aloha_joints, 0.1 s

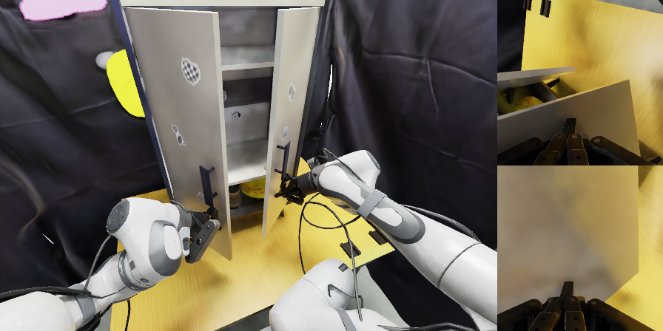R joints 16 -66 -52 -161 -3 130 35, 364 -391 341, 51 53 -68, -61 -33 -72, 0. L joints -17 -30 -40 -149 -65 156 149, 306 -136 333, 29 -59 -75, -30 69 -66, 0. Camera -163 -66 940, 75 -29 -60, -36 -93 0
[-0.289, -0.531, -0.700, -2.605, -1.138, 2.730, 2.604, 0.00, 0.276, -1.143, -0.906, -2.803, -0.059, 2.263, 0.616, 0.00]

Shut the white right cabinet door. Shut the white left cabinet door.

[-0.282, -0.286, -0.730, -2.462, -1.166, 2.906, 2.702, 0.00, 0.372, -1.069, -0.875, -2.844, -0.016, 2.459, 0.701, 0.00]
